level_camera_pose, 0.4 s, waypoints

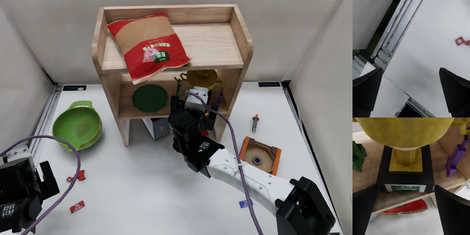R 76 590 445, 26 12 96, 97 -1 -26, 88. L -427 676 185, -58 67 46, 78 30 55, 89. Camera 831, 1 83 56, 100 -2 0
R519647361526512596597499474088 L393669296442567546578530555089

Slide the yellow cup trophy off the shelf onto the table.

R520647365525511596597500474089
